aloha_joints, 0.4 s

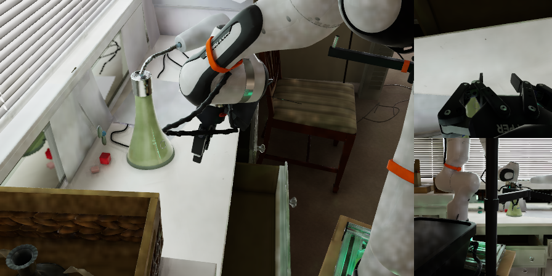R joints -11 6 -12 -138 22 149 -51, 486 -178 91, 15 13 -98, -19 98 10, 61. Camera 106 516 766, 36 -70 -62, -89 -46 0
[-0.186, 0.107, -0.205, -2.411, 0.383, 2.595, -0.892, 0.69]

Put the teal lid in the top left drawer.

[-0.099, 0.190, -0.173, -2.298, 0.302, 2.573, -0.657, 0.69]
